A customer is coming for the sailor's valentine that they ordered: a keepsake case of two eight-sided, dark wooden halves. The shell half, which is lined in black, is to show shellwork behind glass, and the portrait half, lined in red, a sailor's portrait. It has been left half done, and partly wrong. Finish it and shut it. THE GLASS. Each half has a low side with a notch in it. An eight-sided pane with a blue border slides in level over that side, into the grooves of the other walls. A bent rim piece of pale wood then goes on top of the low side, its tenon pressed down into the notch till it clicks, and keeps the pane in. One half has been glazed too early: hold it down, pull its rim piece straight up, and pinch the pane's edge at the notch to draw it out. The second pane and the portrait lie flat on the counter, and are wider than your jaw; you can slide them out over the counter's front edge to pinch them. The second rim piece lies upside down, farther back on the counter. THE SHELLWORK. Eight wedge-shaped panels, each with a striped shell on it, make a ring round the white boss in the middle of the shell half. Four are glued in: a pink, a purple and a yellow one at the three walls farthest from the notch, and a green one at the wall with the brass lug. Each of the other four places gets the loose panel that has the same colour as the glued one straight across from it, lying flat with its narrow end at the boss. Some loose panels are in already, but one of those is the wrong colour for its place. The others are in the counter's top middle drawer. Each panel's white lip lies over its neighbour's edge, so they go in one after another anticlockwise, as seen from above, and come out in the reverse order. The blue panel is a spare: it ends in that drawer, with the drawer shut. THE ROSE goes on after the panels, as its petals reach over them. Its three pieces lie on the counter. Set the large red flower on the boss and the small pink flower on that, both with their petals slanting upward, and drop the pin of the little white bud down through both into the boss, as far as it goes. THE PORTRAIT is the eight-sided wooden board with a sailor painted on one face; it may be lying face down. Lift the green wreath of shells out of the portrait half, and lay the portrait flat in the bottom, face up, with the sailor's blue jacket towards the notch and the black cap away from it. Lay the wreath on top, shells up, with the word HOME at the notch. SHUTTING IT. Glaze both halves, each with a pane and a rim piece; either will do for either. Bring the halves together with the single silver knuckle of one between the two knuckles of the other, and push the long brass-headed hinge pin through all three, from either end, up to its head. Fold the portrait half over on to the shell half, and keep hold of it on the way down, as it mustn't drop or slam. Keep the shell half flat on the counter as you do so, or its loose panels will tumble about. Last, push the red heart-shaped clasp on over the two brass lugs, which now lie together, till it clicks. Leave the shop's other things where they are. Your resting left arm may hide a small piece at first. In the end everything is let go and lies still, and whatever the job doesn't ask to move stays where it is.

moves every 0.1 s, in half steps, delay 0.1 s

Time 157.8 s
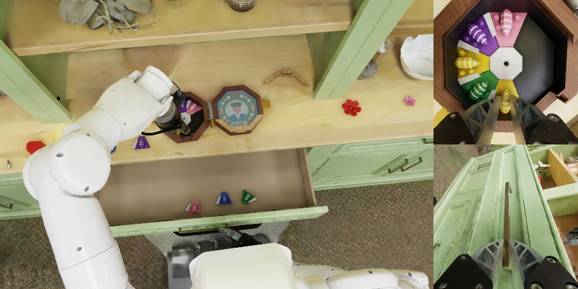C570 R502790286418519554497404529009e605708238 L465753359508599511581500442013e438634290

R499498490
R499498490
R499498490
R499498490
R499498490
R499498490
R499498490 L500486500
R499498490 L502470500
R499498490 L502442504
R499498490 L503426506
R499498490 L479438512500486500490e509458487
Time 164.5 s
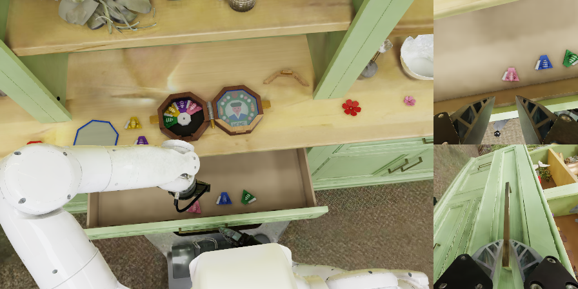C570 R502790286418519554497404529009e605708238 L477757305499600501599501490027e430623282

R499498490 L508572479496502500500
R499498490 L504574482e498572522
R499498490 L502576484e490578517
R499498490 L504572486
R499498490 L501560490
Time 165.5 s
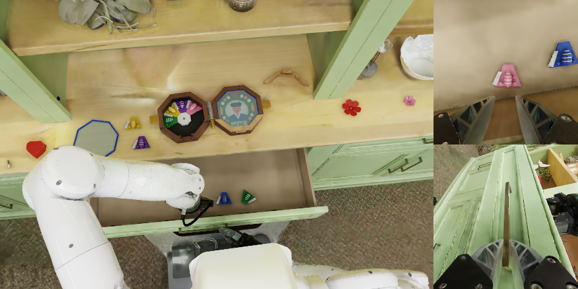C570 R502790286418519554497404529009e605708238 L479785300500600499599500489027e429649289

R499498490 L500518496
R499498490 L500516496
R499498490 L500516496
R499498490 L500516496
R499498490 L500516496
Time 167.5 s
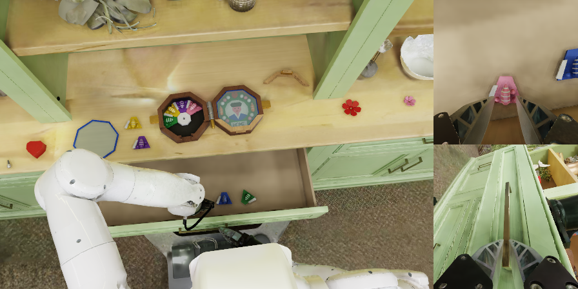C570 R502790286418519554497404529009e605708238 L480794303501600507599500489027e431656290

R499498490 L502514502
R499498490 L500512500
R499498490 L500510500
R499498490 L500508500
R499498490 L500504500502500500472
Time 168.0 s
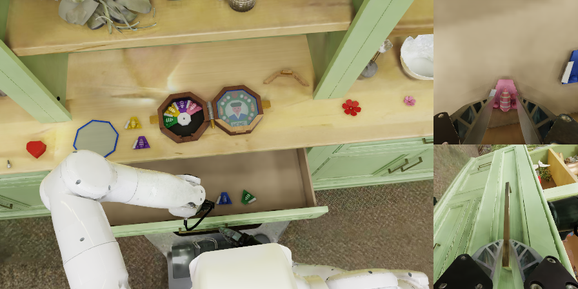C570 R502790286418519554497404529009e605708238 L480797303501600508599500489027e432658290

R499498490 L500502500502500500472
R499498490 L500500496500502500486
R499498490 L501500494498500500488
R499498490 L501500494498500500488
R499498490 L498500496498500500488
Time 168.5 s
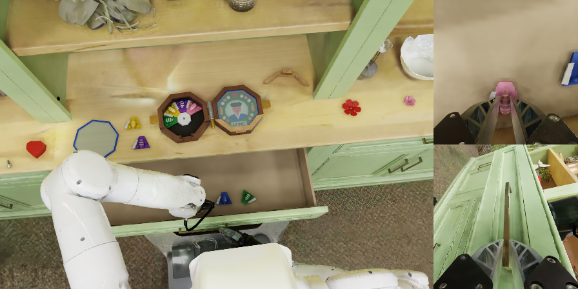C570 R502790286418519554497404529009e605708238 L480798304501600509599500489013e432659290

R499498492
R499498492
R499498494
R499498494
R499498494
R499498494
R499498494
R499498494
R499498494
R499498494 L500450500
R499498494 L500400500
R499498494 L505374511
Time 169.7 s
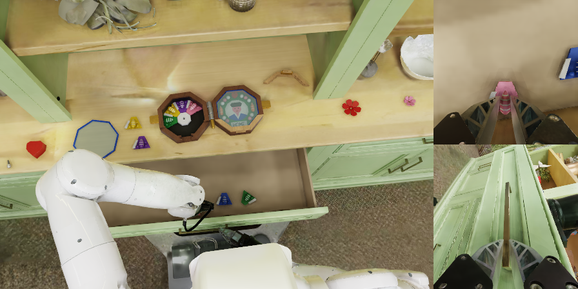C570 R502790285418519554497404529009e605708238 L479792302501600507599500489013e430655289

R498498496 L503374510
R498498496 L503374508e452432461
R498498496 L503374508e449442454
R498498496 L505374509
R498498496 L505372511
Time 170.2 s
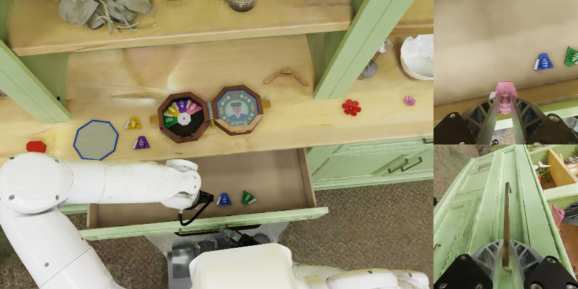C570 R502790285418519554497404529009e605708238 L479761302501600507599500489013e420636281

R498498496 L499392532504506498490
R498498496 L492414551504512498490e471484467
R498498496 L486450571504512498490e478508483
R498498496 L488476577502514496490
R498498496 L484488577500516496490
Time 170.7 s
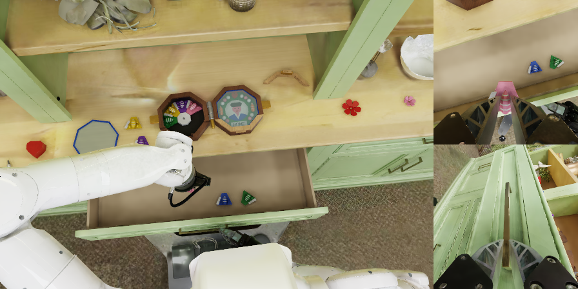C570 R502790285418519554497404529009e605708238 L478740312503600507598499479013e414629274

R498498496 L491492549502508498490
R498498496 L491496549502508498490
R498498496 L489498561500514498490
R498498496 L483498579502514498490
R498498496 L491498549500510498490
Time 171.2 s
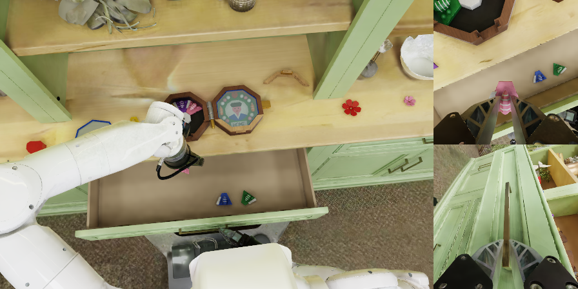C570 R502790285418519554497404529009e605708238 L474739326506600506594497467013e415631276

R498498496 L491500547500510498490
R498498496 L489500563500514498490
R498498496 L486500577502514498490e539494528
R498498496 L493500549502508498490e538474518
R498498496 L482500550502510502490
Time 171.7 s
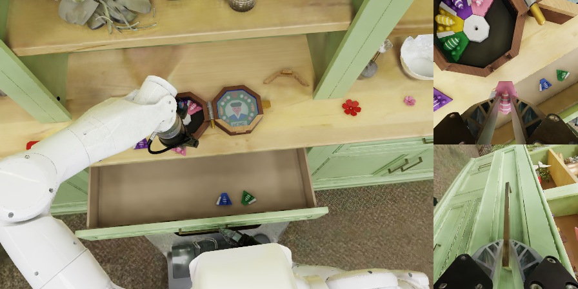C570 R502790285418519554497404529009e605708238 L472739340509599505590494457013e420634281

R498498496 L486506559500514500490
R498498496 L483508561500514500490e551494528
R498498496 L485508543502510502490
R498498496 L488508537502506500490
R498498496 L495508530500506498490
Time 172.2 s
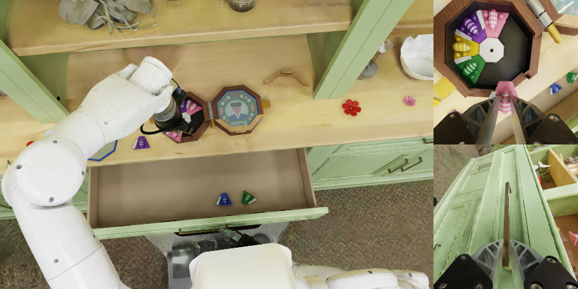C570 R502790285418519554497404529009e605708238 L468741352510599504585493447013e430632286

R498498496 L495506528500506500490e538494516
R498498496 L498506522e545484515
R498498496 L491502523502504502490
R498498496 L494500519502504500490
R498498496 L496504518502504500490
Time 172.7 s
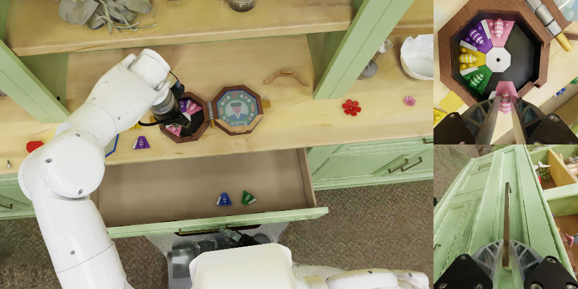C570 R502790285418519554497404529009e605708238 L467742357511599502583492444013e437633289

R498498496 L498506516502504500490e535494510
R498498496 L498504516502504500490e539492510
R498498496 L491498511
R498498496 L497498508
R498498496 L501498506
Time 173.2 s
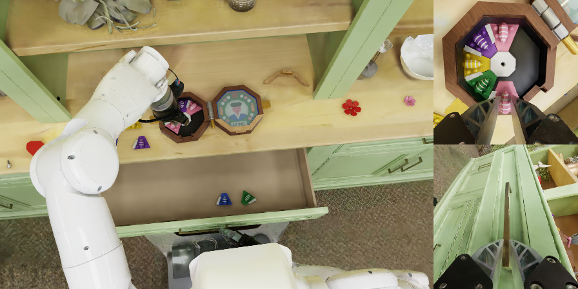C570 R502790285418519554497404529009e605708238 L466744359511599503581492442013e442632291

R498498496 L501496506
R498498496 L502498504
R498498496
R498498496
R498498496
R498498496
R498498496 L500506502
R498498496 L500512502
R498498496 L500516500498498500490
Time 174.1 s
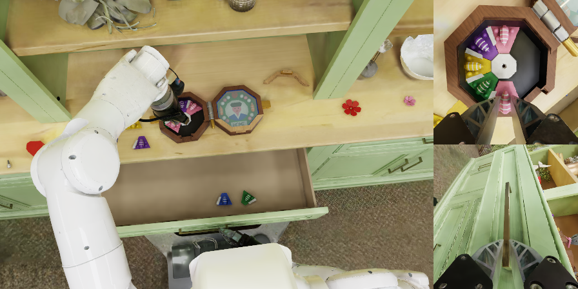C570 R502790285418519554497404529009e605708238 L466744360511599503581493442013e442632291

R498498496 L500516500e521502506
R498498496 L500516500500496500490e526498505
R498498496 L494514499
R498498496 L496514498
R498498496 L498516496
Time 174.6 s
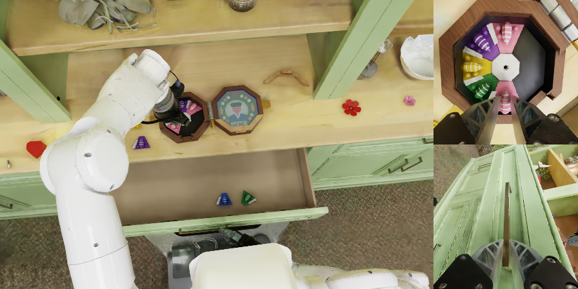C570 R502790285418519554497404529009e605708238 L466747361511599504582493443013e446633292

R498498496 L501512494498498500490
R498498496 L499510494e516498504
R498498496 L497512492e518496502
R498498496 L495508493
R498498496 L496510496
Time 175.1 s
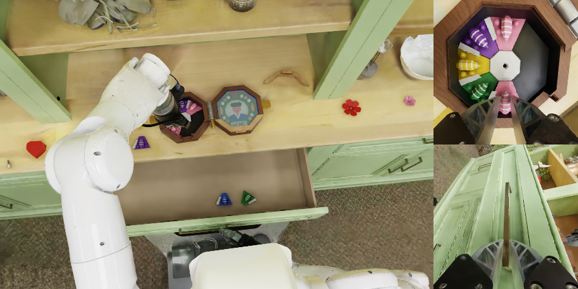C570 R502790285418519554497404529009e605708238 L466750360511599503583493444013e447634293

R498498496 L500514500
R498498496 L500512498
R498498496 L498506500
R498498496 L496502502500500502490e516496502
R498498496 L496502502e518494502
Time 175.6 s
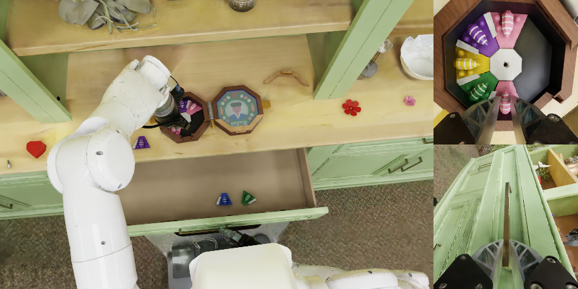C570 R502790285418519554497404529009e605708238 L466752360511599503583493444013e448634293

R498498496 L494500501502500504490
R498498496 L496502502505500507490
R498498496 L500506500509500511490
R498498496 L500504500505500507490
R498498496
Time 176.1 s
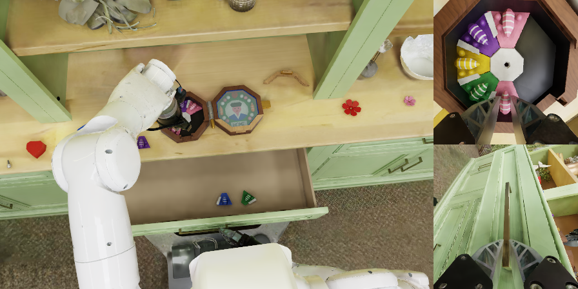C570 R502790285418519554497404529009e605708238 L466753360506600507583499444013e451632293

R498498496
R498498496
R498498496
R498498496
R498498496
R498498496
R498498496 L498502498500500500514
R498498496 L498502498500500502511
R498498496 L498500498500500502508
R498498496
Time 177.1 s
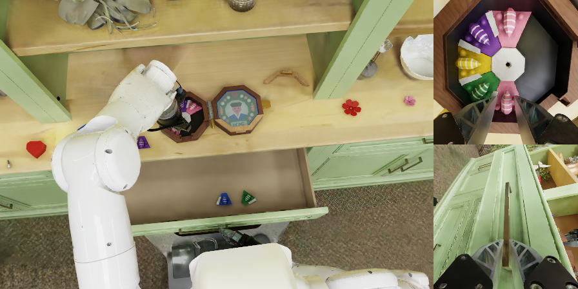C570 R502790285418519554497404529009e605708238 L465753360505600507583500444023e451631293

R498498496
R498498496
R498498496 L500466500
R498498496 L500430500
R498498496 L482424498502486500500
R498498496 L463440486502472500500
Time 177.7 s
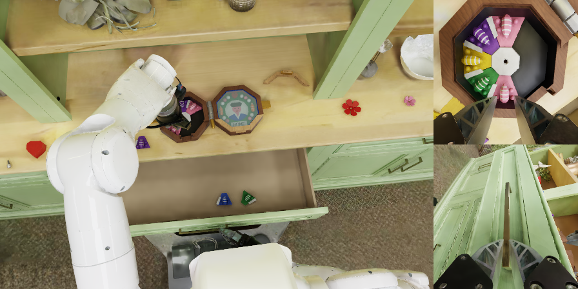C570 R502790285418519554497404529009e605708238 L465745359505600507584500445023e450626291

R498498496 L441466469500456500506
R498498496 L426480462502446500506
R498498496 L420500455500444500505
R498498496 L424510457500446500500e482474478
R498498496 L435526465500456502500e485490490
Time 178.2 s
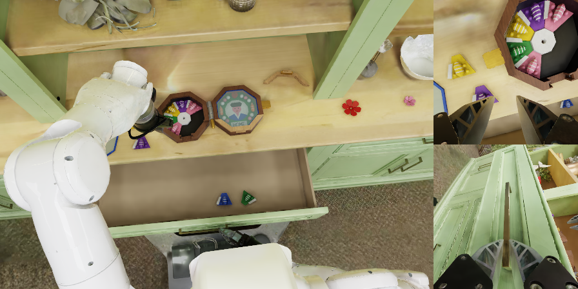C570 R502790285418519554497404529009e605708238 L450740350502600508599499485029e443616284

R498498496 L445536472500466502500
R498498496 L468530480500476500500
R498498496 L477520485500486500500
R498498496 L490508497e482506496
R498498496 L494504499e484506498
